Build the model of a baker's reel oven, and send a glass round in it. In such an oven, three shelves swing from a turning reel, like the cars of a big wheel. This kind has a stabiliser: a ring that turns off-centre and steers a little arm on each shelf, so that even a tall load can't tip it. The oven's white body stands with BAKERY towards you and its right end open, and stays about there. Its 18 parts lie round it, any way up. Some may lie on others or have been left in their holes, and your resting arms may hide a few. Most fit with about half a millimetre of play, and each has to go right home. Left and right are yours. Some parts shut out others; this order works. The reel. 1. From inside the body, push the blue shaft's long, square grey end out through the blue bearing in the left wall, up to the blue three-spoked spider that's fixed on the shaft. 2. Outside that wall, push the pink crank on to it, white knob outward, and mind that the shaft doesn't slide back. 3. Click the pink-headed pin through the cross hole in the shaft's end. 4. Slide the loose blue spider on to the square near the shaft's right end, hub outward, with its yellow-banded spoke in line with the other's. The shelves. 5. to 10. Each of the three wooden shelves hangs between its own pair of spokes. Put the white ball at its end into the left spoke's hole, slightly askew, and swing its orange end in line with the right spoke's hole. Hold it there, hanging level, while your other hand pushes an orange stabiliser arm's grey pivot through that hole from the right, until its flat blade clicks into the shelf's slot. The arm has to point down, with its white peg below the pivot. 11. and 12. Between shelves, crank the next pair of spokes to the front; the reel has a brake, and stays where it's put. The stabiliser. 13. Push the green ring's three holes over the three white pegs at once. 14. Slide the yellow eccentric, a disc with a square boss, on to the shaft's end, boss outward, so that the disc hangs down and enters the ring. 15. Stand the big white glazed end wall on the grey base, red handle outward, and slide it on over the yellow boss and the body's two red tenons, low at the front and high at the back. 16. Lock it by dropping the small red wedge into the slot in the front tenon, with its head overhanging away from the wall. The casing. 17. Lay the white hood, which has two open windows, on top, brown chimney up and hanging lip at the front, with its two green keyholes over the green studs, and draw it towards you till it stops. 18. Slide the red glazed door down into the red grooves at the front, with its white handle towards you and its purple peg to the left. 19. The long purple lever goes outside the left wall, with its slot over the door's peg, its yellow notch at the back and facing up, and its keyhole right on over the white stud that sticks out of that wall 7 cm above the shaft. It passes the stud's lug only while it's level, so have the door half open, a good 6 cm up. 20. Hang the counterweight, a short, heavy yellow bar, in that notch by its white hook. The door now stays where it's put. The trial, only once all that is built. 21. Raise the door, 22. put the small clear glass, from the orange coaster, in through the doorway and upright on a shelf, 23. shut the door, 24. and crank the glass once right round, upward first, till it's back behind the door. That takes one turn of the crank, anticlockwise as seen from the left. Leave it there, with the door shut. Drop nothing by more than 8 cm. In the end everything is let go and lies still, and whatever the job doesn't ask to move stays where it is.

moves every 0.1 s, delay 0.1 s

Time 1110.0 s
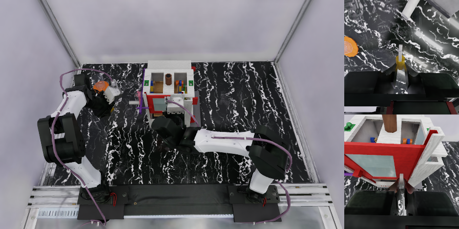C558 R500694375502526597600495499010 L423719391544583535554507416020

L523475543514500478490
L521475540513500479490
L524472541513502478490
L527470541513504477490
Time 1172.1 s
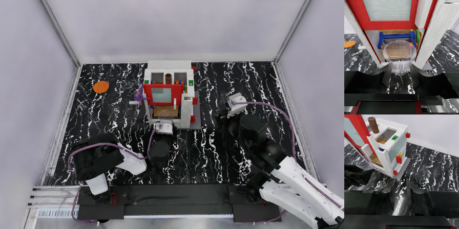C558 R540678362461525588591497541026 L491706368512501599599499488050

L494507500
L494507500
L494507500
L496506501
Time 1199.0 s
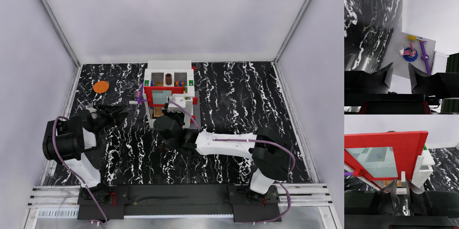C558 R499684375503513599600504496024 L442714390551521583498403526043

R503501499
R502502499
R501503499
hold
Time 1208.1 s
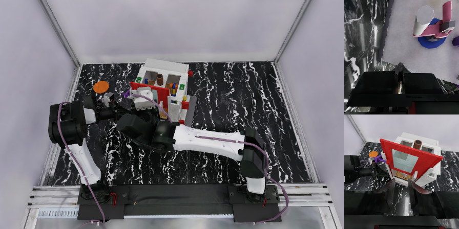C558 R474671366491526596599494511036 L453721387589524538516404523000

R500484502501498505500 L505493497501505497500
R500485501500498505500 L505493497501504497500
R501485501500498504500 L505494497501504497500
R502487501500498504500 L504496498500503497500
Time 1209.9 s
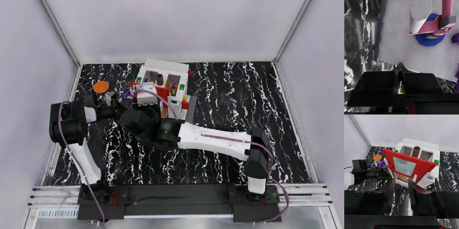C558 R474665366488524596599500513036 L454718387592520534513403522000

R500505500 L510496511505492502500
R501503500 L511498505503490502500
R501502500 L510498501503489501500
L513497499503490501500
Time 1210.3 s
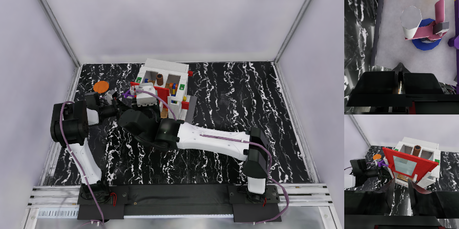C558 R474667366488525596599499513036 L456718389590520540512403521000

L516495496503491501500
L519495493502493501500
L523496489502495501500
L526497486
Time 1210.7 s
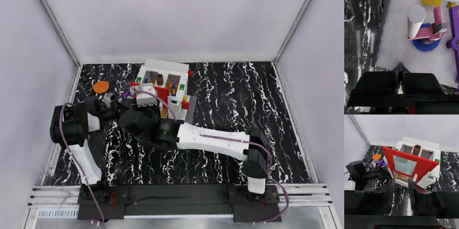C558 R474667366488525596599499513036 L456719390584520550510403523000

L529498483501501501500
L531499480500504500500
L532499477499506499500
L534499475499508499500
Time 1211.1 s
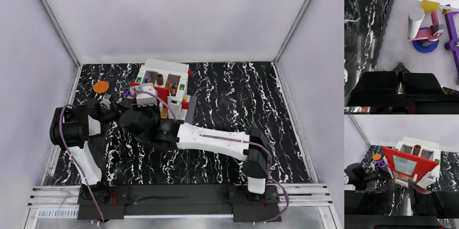C558 R474667366488525596599499513036 L456719390579522558510403523000

L536500472499510499500
L538500470498511498500
L538500469498513498500
L538500469498514497500
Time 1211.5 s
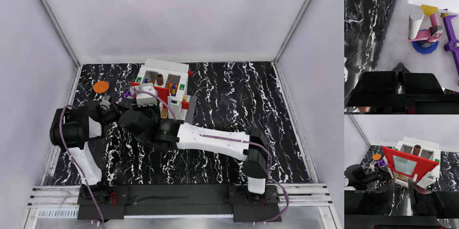C558 R474667366488525596599499513036 L456719391575523562509403524000

L538499468498516497500
L538499467498517497500
L538499467498517497500
L538499467498517497500
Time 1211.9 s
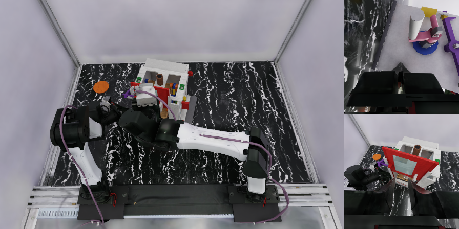C558 R474667366488525596599499513036 L456720391574523564509403524000

L538499467498517497500
L538499467498517497500
L538499467498517497500
L538499467498517497500
L538499467498517497500
L538499467498518497500
L538499467498518497500
L538499467498518497500
L500500500500500500500
hold
L502500499
L504500498
L514499490499506499500
L525499482499510497500
L534498473498514496500
L542497465497518495500
L550496457497522494500
L558495449497526493500
L557495449498527494500
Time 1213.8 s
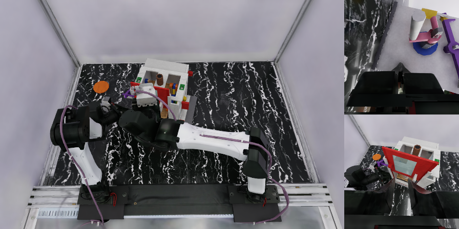C558 R474667366488525596599499513036 L456720391573523565508404526000

L556495450498527494500
L556495450498528494500
L556495449498529494500
L555495449498529494500
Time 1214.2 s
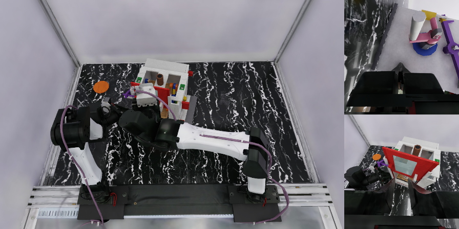C558 R474667366488525596599499513036 L456720391571523566507404526000

L555495449498529494500
L555495449498529494500
L556495449498529494500
L555495449498529494500
L555495449498529494500
L555495449498529494500
L556495449498530494500
L556495449498530494500
L500500500500500500500
hold
L500500501
hold
L502504492498508499500
L502508483496514499500
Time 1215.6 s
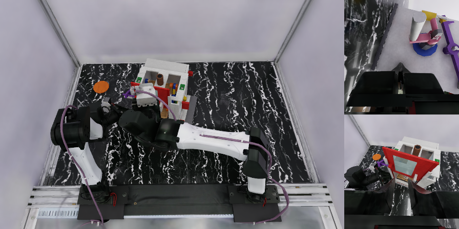C558 R474667366488525596599499513036 L456720391571523566507404527000

L502508477496521498500
L503508472496525497500
L503506473496526496500
L502505475496525496500
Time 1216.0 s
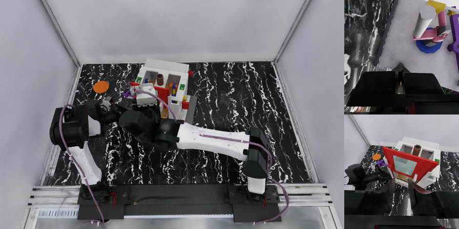C558 R474667366488525596599499513036 L456721389581524554509405528000

L502504474496524496500
L503503472496522496500
L503500476497520496500
L503497480498519496500
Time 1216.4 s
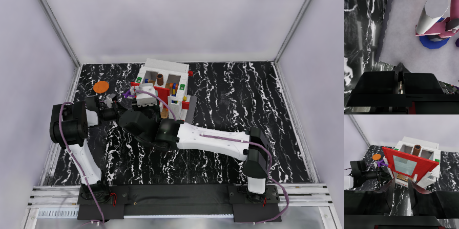C558 R474667366488525596599499513036 L456720386590524536514405526000

L503497487499515497500
L503498492500511497500
L503499494501507498500
L504499497501506499500
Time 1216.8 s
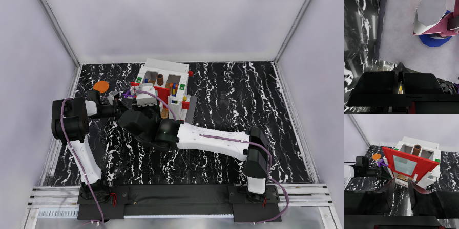C558 R474667366488525596599499513036 L455720386594522525517404523000

L503498501502505499500
L502497504503504499500
L502498504503504499500
L502499501502503499500
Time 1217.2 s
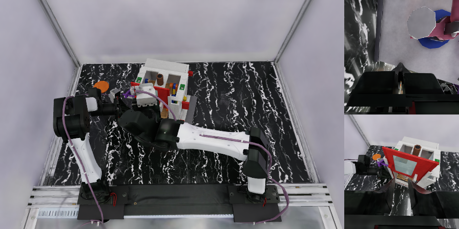C558 R474667366488525596599499513036 L455719387595523522518404521000

L503499499501503499500
L503499497
L503499497
L502499497
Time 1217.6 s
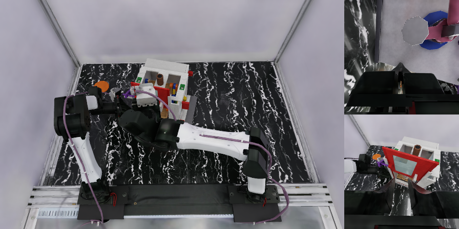C558 R474667366488525596599499513036 L456719388595523521519404519000

L502499497
L502499498
L501499499
hold
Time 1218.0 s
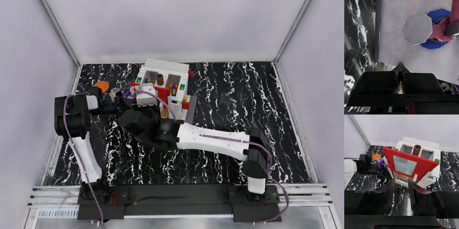C558 R474667366488525596599499513036 L456719387596522519518404519000

hold
hold
hold
hold
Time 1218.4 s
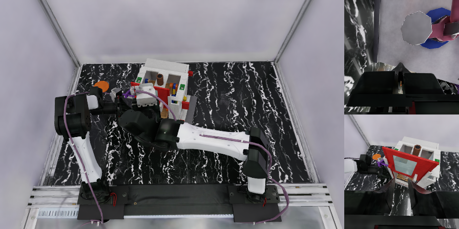C558 R474667366488525596599499513036 L456719387596521519518403519000

L504499498499500499500
L508499495498500498500
L512499492497501497500
L514500489496503497500
L526499479493507497500
L537499469491510496500
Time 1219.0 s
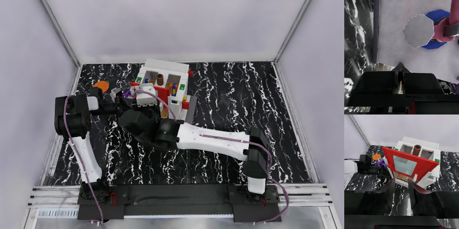C558 R474667366488525596599499513036 L456719388596519520516403520000

L538499468490511496500
L541499466491509496500
L543499465492508497500
L546499463492507497500
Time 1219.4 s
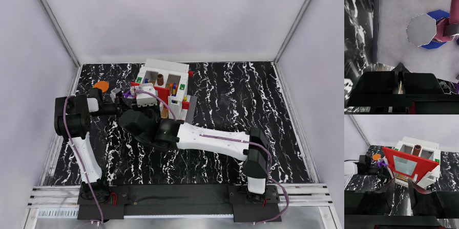C558 R474667366488525596599499513036 L457719387596518522513403519000

L548499462492507498500
L550498462492507498500
L551498463493507498500
L550498465494506499500
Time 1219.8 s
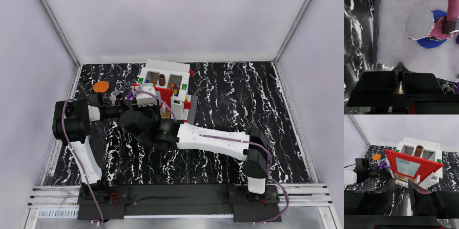C558 R474667366488525596599499513036 L459719385594518528512403520000

L549498466495506499500
L547497470496505500500
L545497472498504500500
L500500500500500500500
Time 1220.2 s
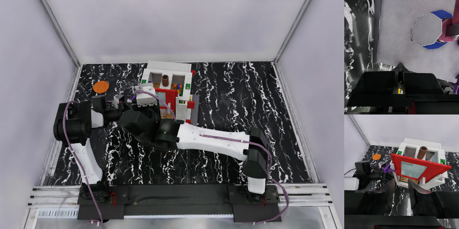C558 R474667366488525596599499513036 L463719383594518529511403524000

L500500500500500500500
L497501501499504499500
L498502499
L498503498
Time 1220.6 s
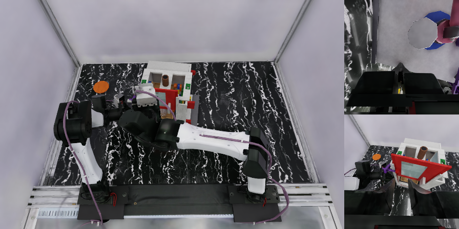C558 R474667366488525596599499513036 L463719383594517528510403524000

L498503499
L498502500
L498502500
L498502501
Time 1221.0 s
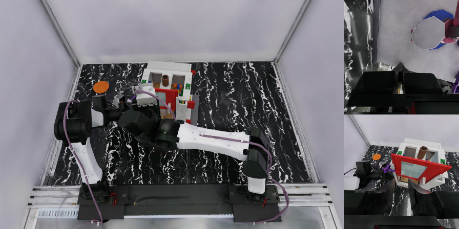C558 R474667366488525596599499513036 L463719382595517527510404524000

L502502499500500501500
L505503497500501501500
L508503496499502501500
L511504495499503501500
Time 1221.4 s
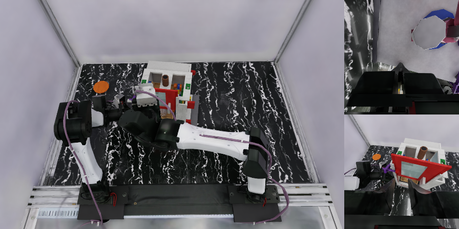C558 R474667366488525596599499513036 L463719382595517527510403524000

L522506489498505502500
L532508483497508502500
L532508483497508502500
L536507483497506501500
L541506482497504501500
L541506482498504501500
L540506482498505502500
L533505486498505502500
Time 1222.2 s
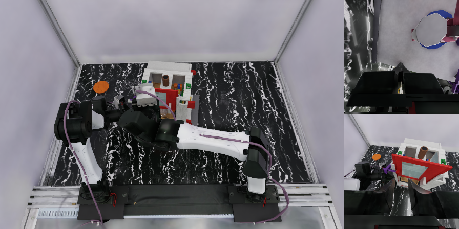C558 R474667366488525596599499513036 L464719382594516530509403524000

L526505490498504502500
L521504492499502502500
L521504492499503502500
L519504493499502502500
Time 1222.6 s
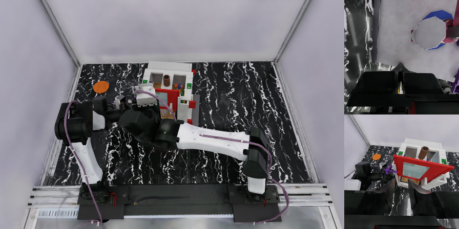C558 R474667366488525596599499513036 L464719382594516530509403525000

L516504495
L514503496499501502500
L511503497500500502500
L509502499
L508502499500499502500
L508502499
L508502499
L508502499
L508502499
L508502499
L508502499
L508502499
L508502499
L508502499
L508502499
L508503499
L508502499
L508502499
R500500500500500500464 L504505493498502501500
R500500500500500500464 L500507487497504500500
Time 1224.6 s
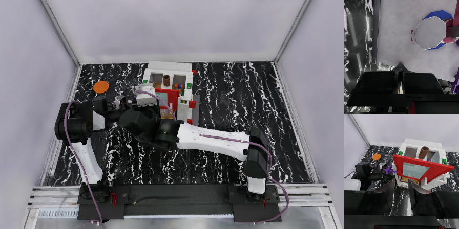C558 R474667366488525596599499513029 L464719382594516530509403525000

R500500500500500500477 L494506492498503500500
R500500500 L488503498499501500500
R500502502499501500500 L481497510502493501500
R500503504499502499500 L476493517504486503500
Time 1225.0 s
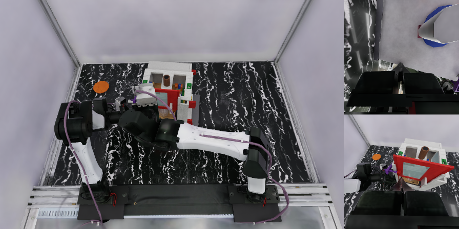C558 R474667366488525596599499513000 L464720380595516527509404526000

R498504506 L472490520505480504540
R496505509500503500500 L471488521505475504540
R495504513500504500500 L471487520505473505535
R495503515500505501500 L469485520505471505500
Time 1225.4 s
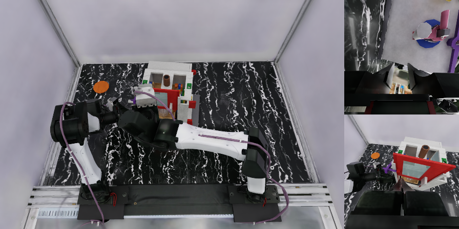C558 R474669367489526596599497512000 L456720383590517540506404527040

R495501516500505502500 L469486520504472505500
R495500516500505502500 L469488519503472505500
R497499512501504502500 L476490517503478504500
R497499511501504501500 L479491517503480504500
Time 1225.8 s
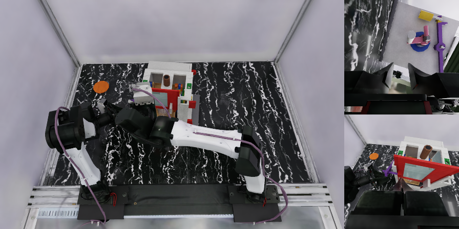C558 R472670370492526596600497509000 L449718386579520557504404528042

R498500511501504501500 L480492517503482504500
R496499511501504501500 L480491516503482504500
R497499511501504501500 L482491513504485503500
R498499510501504501500 L484490512504486503500
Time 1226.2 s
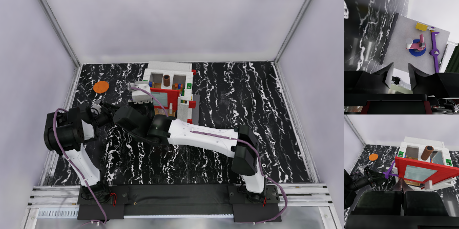C558 R471671371493526596600496508000 L446718388572522565502405530042

R499498509501504502500 L485490513504487503500
R499498510501504502500 L485490513504487503500
R498498510501504502500 L484489513505486503500
R498499510501503501500 L484489513505486503500
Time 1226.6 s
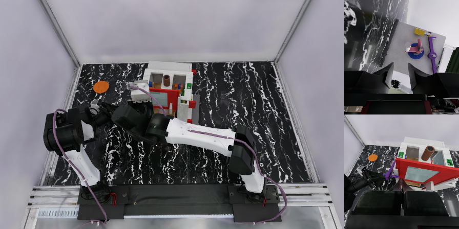C558 R471671373495526596600496506000 L444718390568523569502405531042

R499499508500503501500 L486489511505488503500
R500499507 L488489509505490503500
R500497506 L490489507505492503500
R500498506 L490488506505492502500
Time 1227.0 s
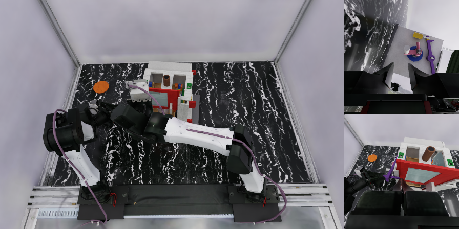C558 R471672373496526596600496505000 L442718392565524572501405531042

R500498506 L491489506505492502500
R500499505 L491489506505492502500
R500499504 L492490506504494502500
L494493505503496502500
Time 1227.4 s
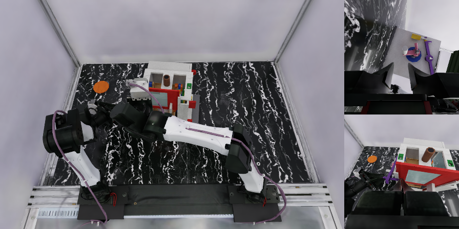C558 R470671375497526596600497504000 L441717392562523575501404529042

L496497503502498501500
hold
hold
L501503499
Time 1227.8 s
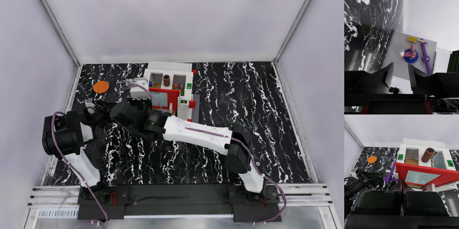C558 R470671375498526597600497503000 L440715394559522578502403525042

L501503498
L501503498
L501503498
L501503499
L501503499
L501503499
L501503499
R498500501501499503500 L501503499
R496500503502499505500 L501502499
R496505502502499505500 L501501499
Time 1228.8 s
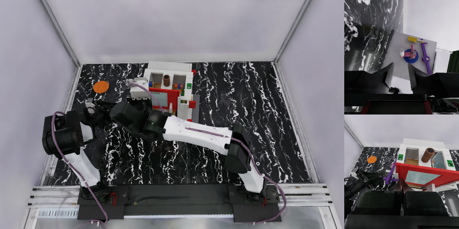C558 R470671375497526597600498503000 L440715394559522578502403526042

R499511502501499503500
R500516501
R500517501
R499519500501498502500
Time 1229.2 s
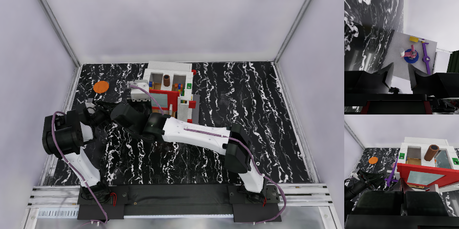C558 R469674376497525597600501503000 L440715394559522578502403526042

R499521500501498502500
R500524500
R500521500
R500521500500498503500
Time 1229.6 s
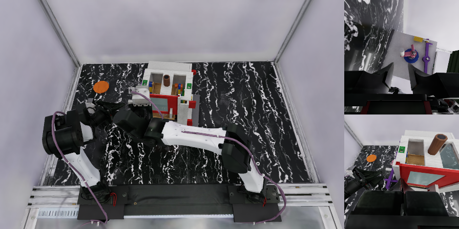C558 R469682376497525597600500503000 L440715393559522578502403526042

R501523499
R501526499500498501500
R502528499500498500500
R502530499499498499500
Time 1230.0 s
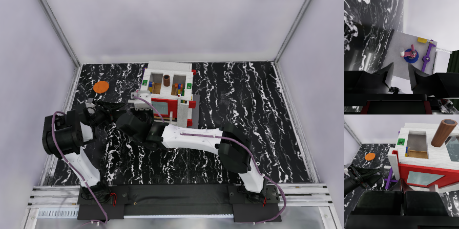C558 R470689376497524597600501503000 L440715393559522577502403526042

R502529499
R502527499499498498500
R501527499498498497500
R502527499498498496500
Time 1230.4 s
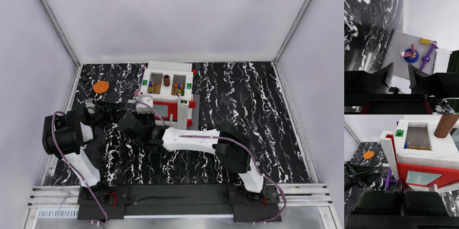C558 R470694376497524597600501503000 L440715393559522577502403526042

R502525498498498496500
R503523498498498497500
R502522498498498497500
R502522498498498497500
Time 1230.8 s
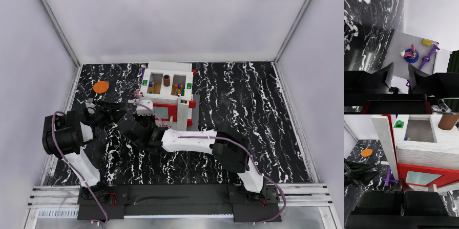C558 R471697376497524597600500503000 L440715393559522577502403526042

R503523498498498496500
R503522498498498496500
R503519498498498497500
R502516498498498497500
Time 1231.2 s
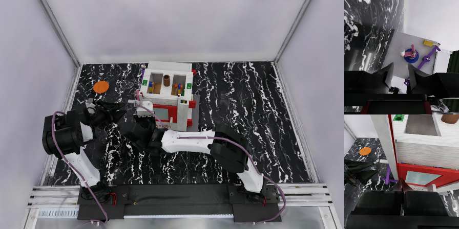C558 R471700376497525597600499503000 L440715393559522577502403526042

R502514498498498498500
R502513498498498498500
R502513498498498498500
R501512498498498498500
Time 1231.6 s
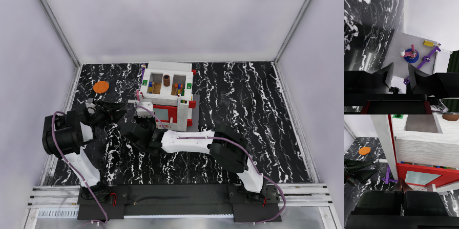C558 R471701376497525597600499503000 L440715393559522577502403526042

R501511498498498497500
R501511498498498496500
R501511498497498496500
R502510498497498496500
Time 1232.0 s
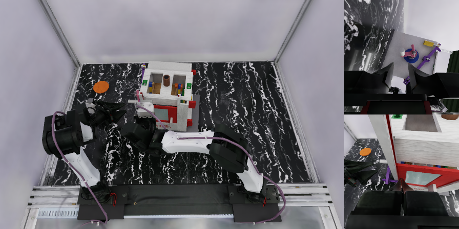C558 R471701376497524597600500503000 L440715393559522577502403526042

R502510498497498496500
R502510498497499496500
R502510498498499496500
R502510498498499496500
R502509498498499496500
R502510498497499496500
R502510498498499496500
R502510498498499496500
R502509498498499496500
R504505498498500497500
R505500498499501497500
R508496493499502496500
R510492488499503496500
R514488479498502495500
R518485471498501494500
